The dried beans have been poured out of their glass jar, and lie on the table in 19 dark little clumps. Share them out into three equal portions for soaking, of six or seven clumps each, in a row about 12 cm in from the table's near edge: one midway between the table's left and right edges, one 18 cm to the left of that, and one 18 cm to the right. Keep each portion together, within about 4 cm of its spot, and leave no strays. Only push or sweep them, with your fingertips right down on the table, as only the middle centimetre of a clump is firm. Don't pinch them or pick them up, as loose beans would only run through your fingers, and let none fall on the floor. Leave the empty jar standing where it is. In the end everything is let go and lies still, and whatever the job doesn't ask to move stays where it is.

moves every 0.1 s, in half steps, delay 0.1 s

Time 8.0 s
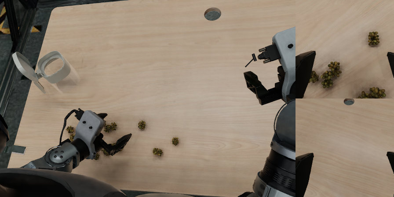C562 R531625320474561575596506528082e518609252 L444669315552556564576504435082e398613256

L444498505491492483500
L450500503493492488500
L450500505493492488500
L442502503491490485500
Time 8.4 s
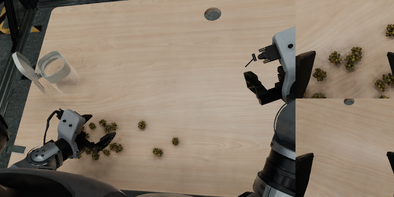C562 R531625320474561575596506528082e518609252 L434669315553555564579495439082e394611255

L448502503493492490500
L446502503493492488500
L436504504491490485500
L444506503491490489500
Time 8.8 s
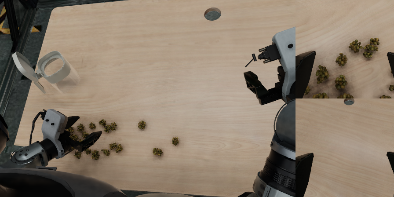C562 R531625320474561575596506528082e518609252 L423669316553555564582486444082e393610255

L456504502492492492500
L462504502492496492500
L476514505494496494500
L492524508
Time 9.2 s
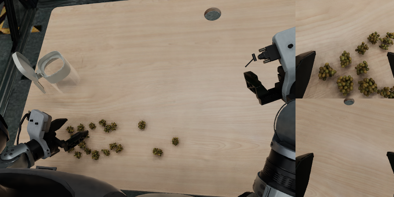C562 R531625320474561575596506528082e518609252 L416670317553555565583480449082e393610257

L504532506
L504534502
L510526493498510502500
L517514485498516502500
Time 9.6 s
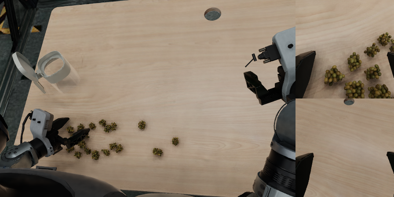C562 R531625320474561575596506528082e518609252 L416675319553554565584478450082e397613260

L530508470498528502500
L542506460498534500500
L532504466500526502500
L528504467500520502500
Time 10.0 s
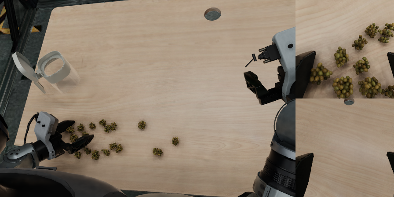C562 R531625320474561575596506528082e518609252 L421675314561554558576479439082e397613260

L528504469498518500500
L527502473498516500500
L523502475498514500500
L523504477498512500500
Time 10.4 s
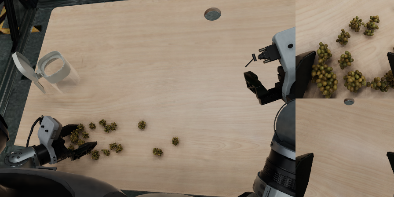C562 R531625320474561575596506528082e518609252 L424675310566554553571479433082e397613259

L517504483498510500500
L517504483498504502500
L519504483500500500500
L521504483498498500500
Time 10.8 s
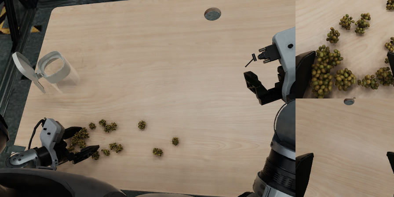C562 R531625320474561575596506528082e518609252 L426675308566554552571479432082e396613258

L519504487
L515504489
L509506490
L509506490
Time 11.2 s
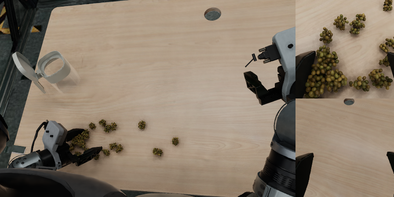C562 R531625320474561575596506528082e518609252 L427675308565554553572479434082e396612256

L507506490
L509506490
L506504492
L506504492
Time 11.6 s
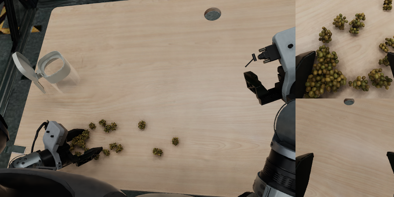C562 R531625320474561575596506528082e518609252 L427675308565554553571479433082e396613256

L504504494
L500504496
hold
hold
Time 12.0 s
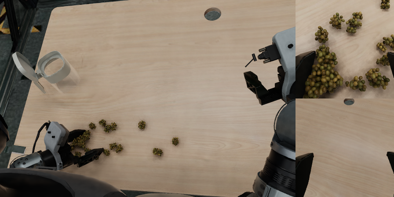C562 R531625320474561575596506528082e518609252 L428675307566554552571479433082e396613256

hold
R498502502e500500500
R494506504500498498500e500500500
R487514509498496494500e498502500
R479520515498494492500e496502500
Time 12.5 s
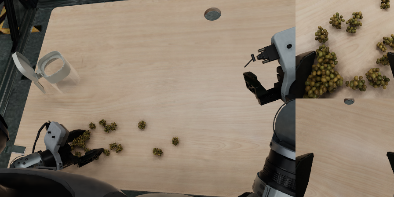C562 R530626321475562575596505528082e518609252 L428675307566554552571479432082e396613256

R471526520499494490500e496502500
R461532524499492488500e494504498
R453538523499490486500e494504498
R445542525501488486500e492504498
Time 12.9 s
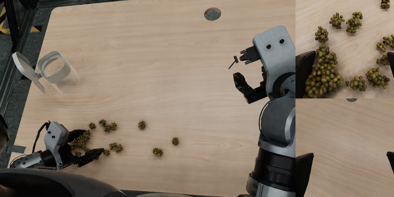C562 R525632324477565573595498532082e517609252 L428675307566554552571479432082e396613256

R437544525503488486500e492506496
R427546522503488488500e490506495
R419548518505488488500e490506495
R413548511505488490500e490506495
